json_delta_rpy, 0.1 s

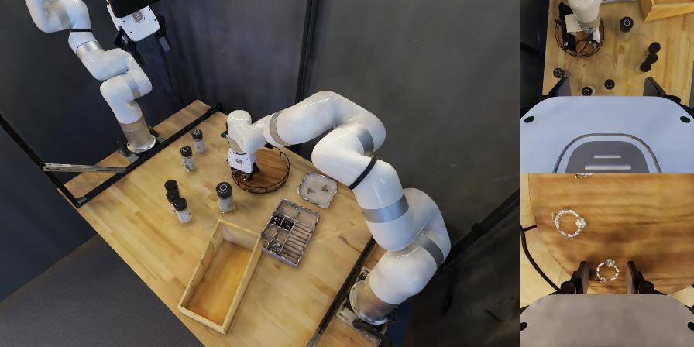R 127 53 34, 0 0 -100, 20 -98 0, 45. L 39 278 488, 6 -41 -91, -100 -7 -3, 89. Camera -386 -436 895, 50 40 -77, 62 -79 0

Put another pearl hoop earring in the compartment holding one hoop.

{"right": {"position": {"x": -0.1, "y": 0.0, "z": 0.6}, "grip": 0.48}}
